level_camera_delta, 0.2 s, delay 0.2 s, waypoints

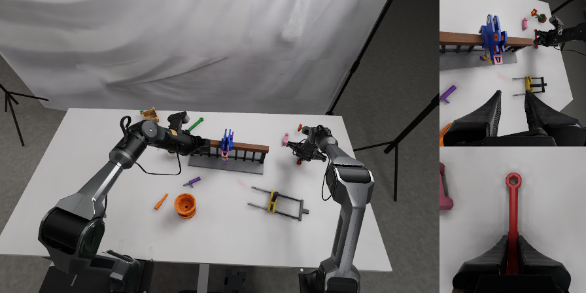R 350 894 568, 1 98 21, 90 8 -43, 12. L -54 636 436, 63 73 28, 78 -56 -28, 29. Camera 910, 0 82 57, 100 0 0

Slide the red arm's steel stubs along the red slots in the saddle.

R455411536546475478488 L499500500499499500499
